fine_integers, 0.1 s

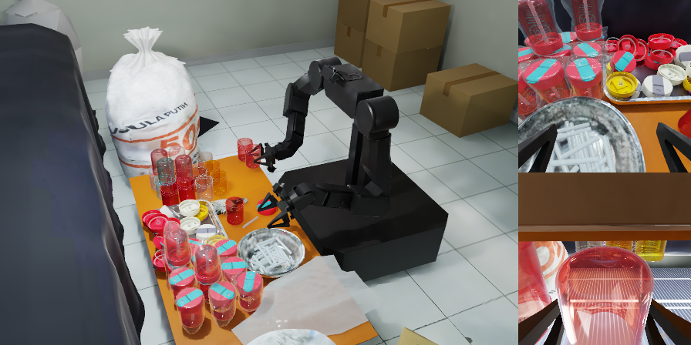R 298 -292 69, 100 1 -3, -1 100 0, 69. L 440 235 161, 92 1 -39, 0 -100 -2, 99. Camera 920 1478 1268, -28 -77 -56, -94 35 0
29849,-29165,6936,-6,16042,82,6875,44039,23495,16082,-26000,204,-17308,9916

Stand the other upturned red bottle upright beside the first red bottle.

30365,-29002,6105,-40,16014,68,5827,44039,23495,16082,-26000,204,-17308,9910
